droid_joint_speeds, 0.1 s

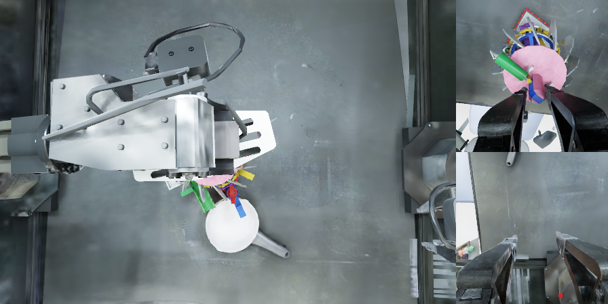R joints 25 -51 42 0 72 30, -87 -292 242, -18 39 -90, 98 -2 -21, 42. L joints 3 19 -35 0 106 -102, 13 30 292, 0 0 -100, 24 -97 0, 17. Camera -4 6 721, 6 0 -100, 0 -100 0

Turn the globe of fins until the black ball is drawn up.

[0.00, 0.00, 0.00, 0.00, 0.00, 0.00, 0.30, 0.00, 0.00, 0.00, 0.00, -0.01, 0.52, 1.00]
